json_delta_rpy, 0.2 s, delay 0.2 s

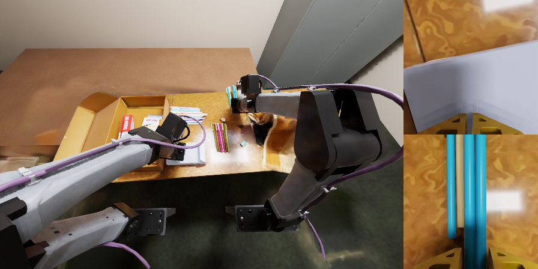R 481 -193 41, 59 0 -81, -1 -100 0, 14. L 245 99 42, 27 -6 -96, -18 -98 1, 0. Camera 53 2 565, 46 -2 -89, -3 -100 1

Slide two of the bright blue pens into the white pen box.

{"right": {"position": {"x": -0.5, "y": 1.0, "z": 1.0}, "rotation": {"roll": 0.3, "pitch": -0.2, "yaw": 0.0}, "grip": 0.11}}
